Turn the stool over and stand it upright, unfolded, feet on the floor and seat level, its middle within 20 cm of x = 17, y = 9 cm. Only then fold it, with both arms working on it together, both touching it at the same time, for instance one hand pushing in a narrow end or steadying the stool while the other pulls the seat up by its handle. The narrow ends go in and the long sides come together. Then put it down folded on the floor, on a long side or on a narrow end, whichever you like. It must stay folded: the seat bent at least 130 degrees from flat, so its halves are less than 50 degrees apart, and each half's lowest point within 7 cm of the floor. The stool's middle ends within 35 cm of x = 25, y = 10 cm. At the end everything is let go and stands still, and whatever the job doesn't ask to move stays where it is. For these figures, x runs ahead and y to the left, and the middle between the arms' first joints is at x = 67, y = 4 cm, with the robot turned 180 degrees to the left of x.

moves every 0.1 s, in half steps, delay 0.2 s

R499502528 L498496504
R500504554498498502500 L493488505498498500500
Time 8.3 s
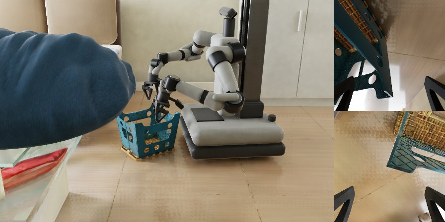C520 R482658743500600498440498420089e547598812 L489657659471596502513506401089e574620616

R498506574492496503500e520404534 L486488531498492496495e469468486
R502512575488494501500e517396528 L476484550499488494495e451466492
R495508578490494503500 L469480547496488496500
R492498555487492507500 L464482548496488496494
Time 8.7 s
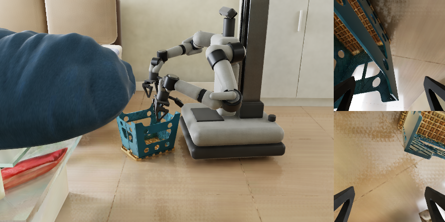C520 R482659755499600492442492419089e549587815 L489657667476597502517506402084e570618617

R492498539485492506500 L465490560499486494494e435484521
R497502530483492504500 L463490564499486494500e428462514
R498502520488494503500 L466482536496490500500
R496498514488494503500 L466484538498490500495
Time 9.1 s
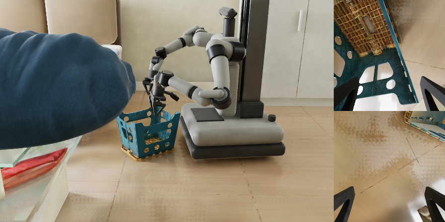C520 R480658764495598482448482416089e551575817 L485657679483599498526502403078e559616620

R497496510483492504500 L468494555497486494495e437466525
R494496515483492504500 L468498567497486492500e428458532
R497496512490494503500 L463482540498490500500
R495496508487494505500 L465484544500490500494
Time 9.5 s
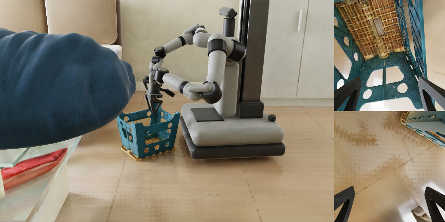C520 R479657767493596471453472416089e551573817 L480656690489599494534498406073e546610625

R497492506483492506500 L469498557499488494494e445472540
R495494511483492506500 L470500569497488492500e436466553
R497496508490494503500 L468484549500492498500
R497494506489494505500 L472488551502492498495
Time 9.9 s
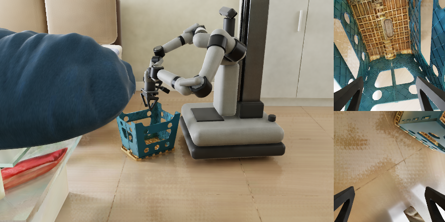C520 R478656769492592462459462417089e552572817 L476658699495599491541494409067e538606632

R500490500483492506500 L473502559501486494495e456480555
R500490504483492504500 L474506568499486492500e450474565
R499494506490494503500 L476490556500492496500
R498492502489496505500 L477492546502494498494
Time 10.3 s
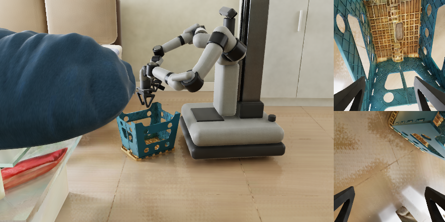C520 R478654770492589454464455419089e552573817 L472659710500600490548491413062e529603641

R500494498490494503500 L482504538500494496494e473474539
R502496502492496501500 L485506530498492496500e474466535
R498496500492496503500 L483496528500494498500
R502496500492496503500 L485496526
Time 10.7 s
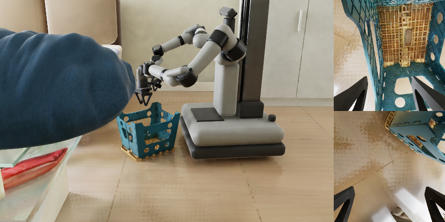C520 R478653771491586449467449420089e551574817 L469660717504599490552489415056e524599650

R500498500494498501500 L490500519502496498500e485470523
R502498500 L490500515e486462519
R500498500496498502500 L485494510500496502500
R500498500 L486494515
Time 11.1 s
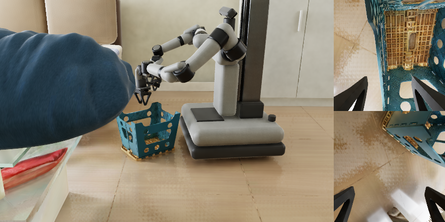C520 R478652771491584446469446422089e551574818 L467660721506599490553489416056e521595655

R500498500 L490498515500496500500e489472523
R500498498496498502500 L491500511e490462521
L489494507
L489490505
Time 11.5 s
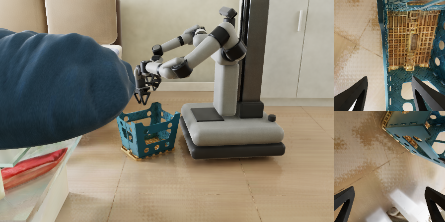C520 R478651771491583445471445422089e551574818 L467661723507599490554487417056e520591657

L496496502
L496498500
L496498502
L496498502
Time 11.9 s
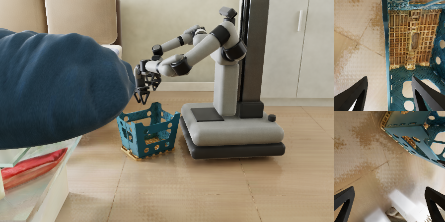C520 R478651771491582444471444422089e551575818 L466660724506599490554488417056e519589658

L496498500
hold
hold
hold
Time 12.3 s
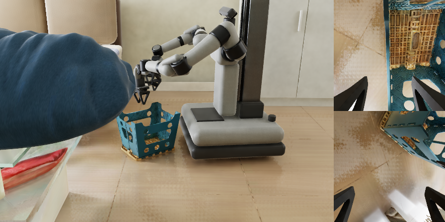C520 R478651771491582444471444422089e551575818 L465660724506599491555489417053e519590659

hold
L489518493500498500489
L479536486500496500489
L487550487500498500483
L498550496500502498489e498504516
L506542503500504498495e498498516
L504530500
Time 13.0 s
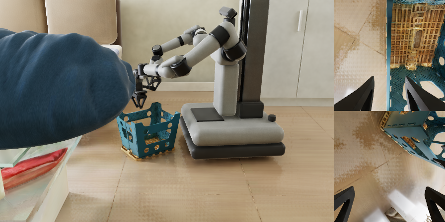C520 R478651771491582444471444422089e551575818 L463669721507599491557489419032e519591661

L502522502502502500494
L502522500502502500494
L504522498
L504518500
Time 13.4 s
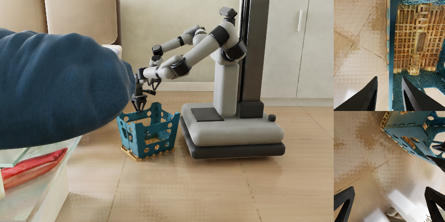C520 R478651771491582444471444422089e551575818 L463674721507599491557489419027e519591663

L504516502e499496510
L504518500e499496510
L504514500
L500506502
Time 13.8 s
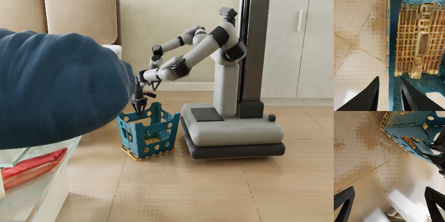C520 R478651771491582444471444422089e551575818 L464678720507599491557488418027e519592664

L502504504500502500474
L502502502500502500474
L502500502500502500488
hold
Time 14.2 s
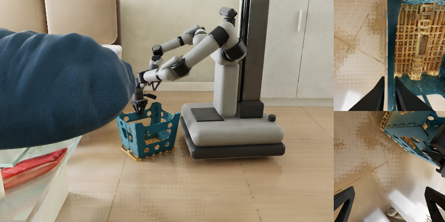C520 R478651771491582444471444422089e551575818 L463678720507599491557489418005e519592664

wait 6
L500474498502500502496
L502448498504500502496
L504428496515502506496
L503416490525504509496
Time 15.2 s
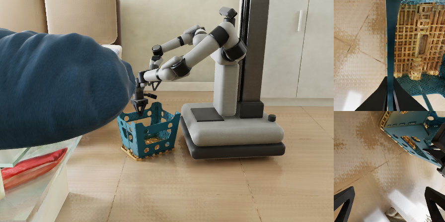C520 R478651771491582444471444422089e551575818 L465676720507599493555490417005e520591660

L502432484523502509496
L500436478521500508496
L506428483527502509496
L505432494525504509496
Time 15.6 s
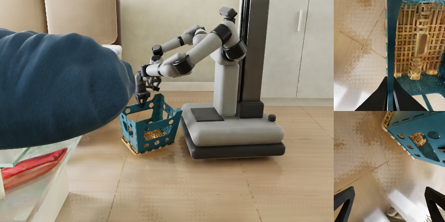C520 R478651771491582444471444422089e551575818 L467664719502600508553506415005e523585648

L501430490525504509496
L507424489529504509496
L505436491523502509496
R501498494496498500500 L504436486525502511496e532492451
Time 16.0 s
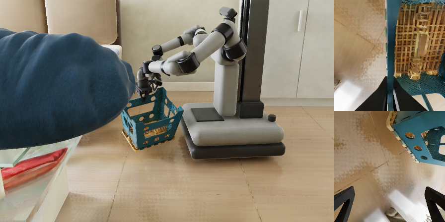C520 R478651771491582444471444422089e551575818 L470651718497596527549525416005e528581637

R501498490494498501500 L510426487533504512496e540494444
R501500492 L507444495525504509496
R503498488494498501500 L505450489523502507496
R502494482490496503500 L509436489533504510496
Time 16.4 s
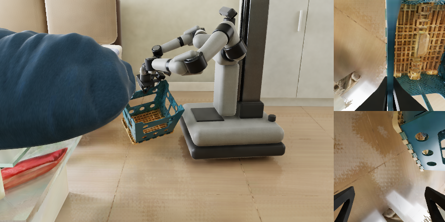C520 R478651770491580441472441424089e551577818 L472641715492590543544541420005e535579627

R503492476485494504500 L513418487541506513496
R505494474485492504500 L512424481539506514496
R507492475483492504500 L518434482539506512496
R507490473483494504500 L520436484541506511496
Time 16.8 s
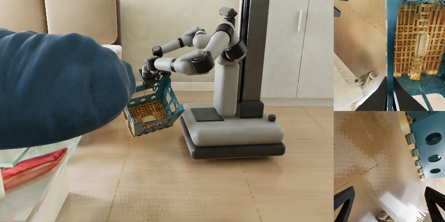C520 R479649766491575434477434428089e552579818 L475630712488577562536562430005e542578620

R507490475483494504500 L524438485541506511496
R509488475481492504500 L526438485541506513496
R509486471479492504500 L530444483541506513496e539514474
R509486473481492506500 L528448481541506513496e537520478
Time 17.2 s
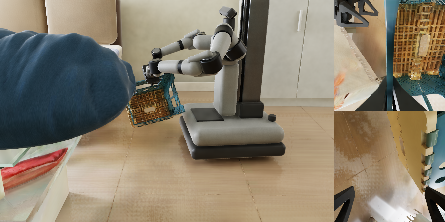C520 R480647761493566425483425436089e552583818 L480621707487558580528580447005e550578614

R511484475481492506500 L532456481541508513496
R513484475479490506500 L534462480541508513496
R515484474479490504500 L531462477543508513496
R513484475479492504500 L529464477543508511496
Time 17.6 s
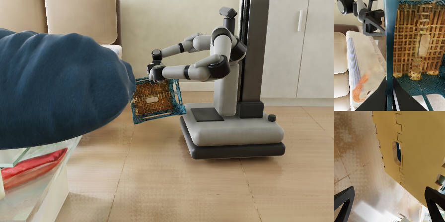C520 R481643757495555417490417446089e553589817 L486615702487535593518593468005e557582610

R512482479481492506500 L525470475543508511496
R512482481481492506500 L521474474543506511496
R511490487488494503500e509542491 L510478483530502505496e516556500
R509492489490496501500e509542489 L506484485528502505496e515570506
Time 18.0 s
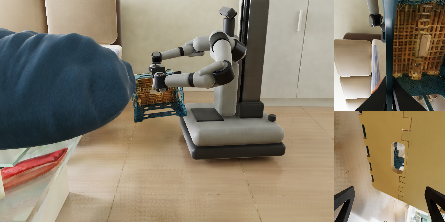C520 R484640753498543410496410457089e554596816 L492612697491509599509599491005e561589609

R507490489490496501500 L510484487533506508496
R507490489490496503500 L513482489536508506495
R505490492492498503500 L501482488528504505495
R505494494494498501500 L495480487525500507495e509572525
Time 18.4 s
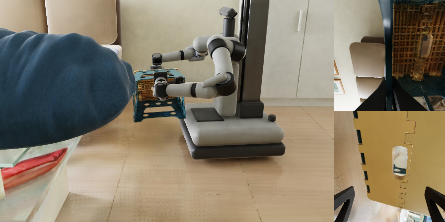C520 R485637751500536407499407464089e555603814 L494614693495494600505600506006e564603611

R507496495494498499500e503524490 L497480490526502505495e510582533
R505494494494498501500e503524490 L501486494526502503495
R503494494494498501500 L505488494524504503495
R502496496 L495476489522500504495
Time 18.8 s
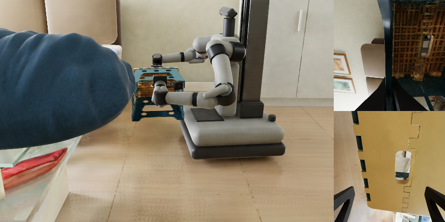C520 R486636750501533406500406467089e556606813 L494616691497485599502599515006e565613615

L493470493518500504495e500534522
L496472498512500503495e500524516
L496474498512498501495
L496472496512500501495
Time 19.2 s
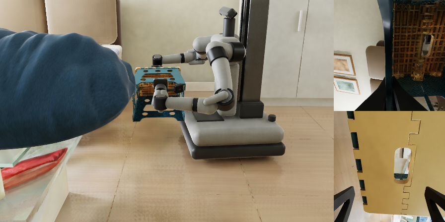C520 R487636749502532405500405468089e556608812 L494616691498481598501598519006e565619618

L496470498512500501495
L496474498508500501495
L500486498
L500494500
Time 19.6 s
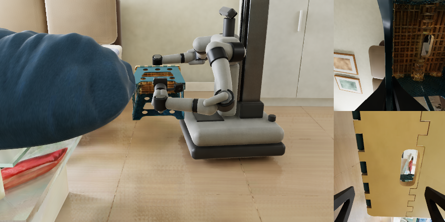C520 R487636749502532405500405468089e556608812 L494613690497477597501597523006e565620619

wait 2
R508514485498502500500
R513526471496502498500
R515530457
R509526455
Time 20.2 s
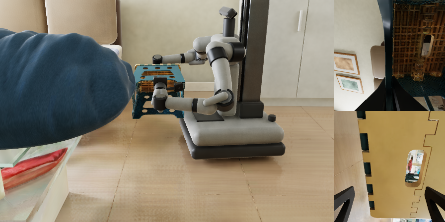C520 R487637747501530405500405470089e556609812 L493613690498477597501597523006e565619619

R503512470
R501508474500500500492
R499510472500500500492
R501508470500500502495
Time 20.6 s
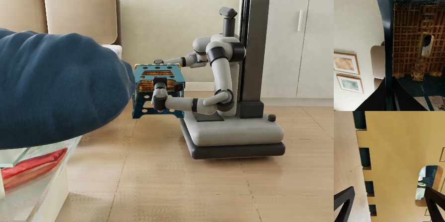C520 R489642740501529404498404471083e557612811 L493612690498477597501597523006e565619619

R500504482
R502506484502500500494
R500508484502500500494
R502506482
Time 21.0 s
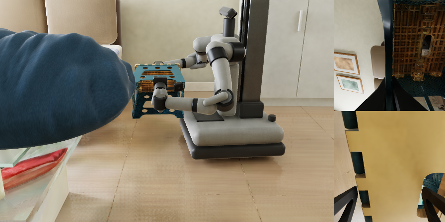C520 R489643736501529404498404471077e557613810 L493612690498477597500597523006e565619619

R498502484
R499506488
R501506490
R501504488
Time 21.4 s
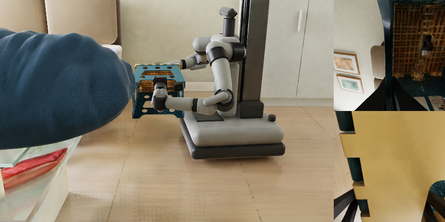C520 R489643734501529404499404471075e557614809 L493612690498477597500597523006e565619619

R501504490502500500460
R501502494502500500460
R500502498502500500460
R498502498502500500460
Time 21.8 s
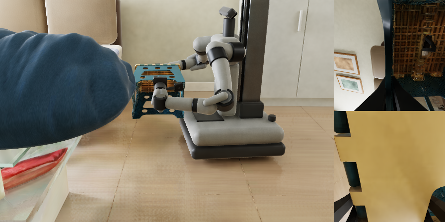C520 R489643733501529404499404471066e557614809 L493613690498477597501597523006e565619619

R498502498502500500460
hold
hold
R502504498
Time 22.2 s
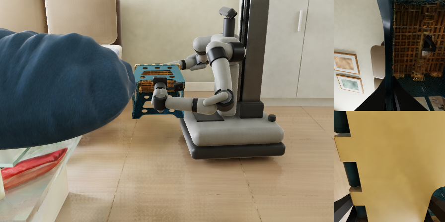C520 R488643733501529404499404471066e556614809 L493612690497477597501597523006e565619619

R502504498
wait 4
L502500500500500500540
L502500500500500500540
L500506502498500502531
R500492500 L498514500496498500510
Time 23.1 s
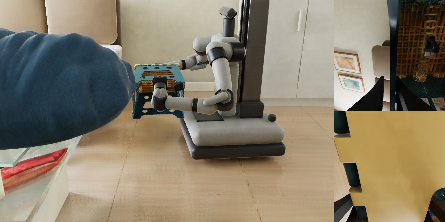C520 R489645733501531405498405469066e556614809 L494611690498474597500597526040e565619619

R498488500 L496516500
R500490498 L496514498
R498490498 L498512500
R498492500 L498514478492492497505
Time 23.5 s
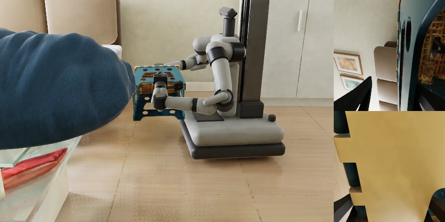C520 R489645733501531405498405469066e557614809 L494610690498474597500597526045e566619619

R498494500 L499518458489484495505
R498494500 L501522440485478492500
R498494500 L505524436485476492500e565498481
R500494500 L503520452491482493500e549516497
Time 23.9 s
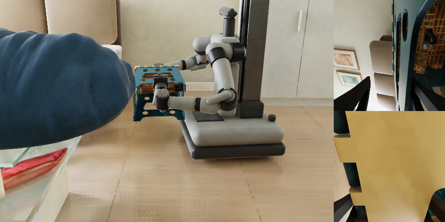C520 R489645733501531405498405469066e557614809 L493613683488482598499598518049e570617616

R500500500508500501490 L510522481491496493500
R498506500518502500490 L513516491487504494500
R498514500530504499490 L510514483478504498500
R498520500536504498490 L509518477472504497500e500468480
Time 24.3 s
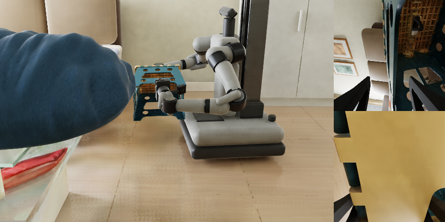C520 R489645732501535406498406465066e556611810 L493617675480490597502599510049e577616613

R496524500539502496490 L510530479468506496493
R490522499539504496490 L506536481466506496493
R484520498540504498490 L502542482466504496490
R480518498538504500490 L500548482464504494494
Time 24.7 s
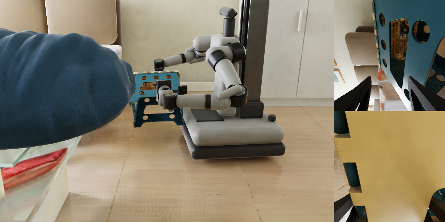C520 R488650732500558418494418442066e553602814 L495621672483510598503599490042e576610610

R478518498538504500490 L501558488464504494490
R476518495538504500490 L497560488464504496493
R475516491536504500490 L493562491468504494490
R473514489536504500490 L489566495468504494493e476484499
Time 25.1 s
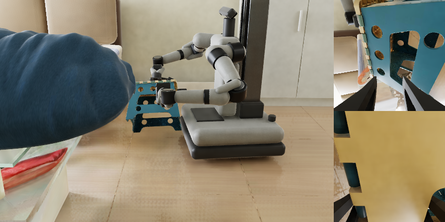C520 R485655732499580440490441420066e548597813 L495633669487537592505593463027e573604608

R475516491536504500490 L484566502470504497489e471494505
R474518495536504500490 L477564504472502499493
R478516496534504500490 L473568507474502499491
R482516498536504500490 L472570513478502498495
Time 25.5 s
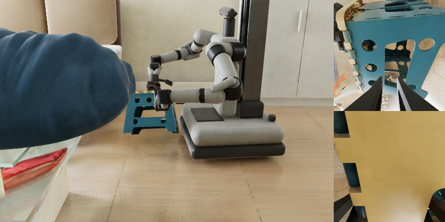C520 R481659731500593462487462408066e542598809 L492647669491556582506583444013e568605609

R486510500526502503490 L479546512486500498500
R488510503524502503490 L478542514490502499500
R489514507530504501490 L472556515486502498500
R491514505528502501490 L478554520488502499500e467518524
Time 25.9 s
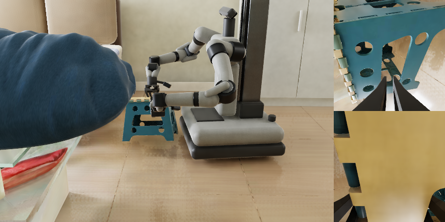C520 R480662731500598480485480403066e538600805 L486658671491565576507576435008e563609614

R492510503524502501490 L477550524492502499500e467518526
R489508505526504503490e476486483 L462550520494500499500
R491510507528504503490e474478483 L463552526496500500500
R489506509518502504490 L470550537500504500492
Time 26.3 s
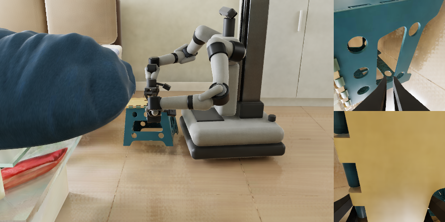C520 R480664731502600493483493402066e535601802 L481668673492570571507571430008e557613619

R483502508508500505490 L466550532500502498492e454520547
R489504509506500503490 L475532523e465500526
R491516507506500503490e490482497 L487506513
R491526505506500505490e491484495 L494500503
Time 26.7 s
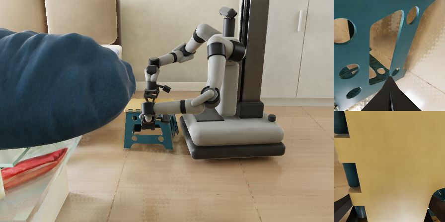C520 R480666731502600499482499402066e533598801 L476678678494571570508571430000e550618627

R489526509506500505490
R487524511506502505490 Le495482491
R495524509 Le493478489
R499524510 L501500494
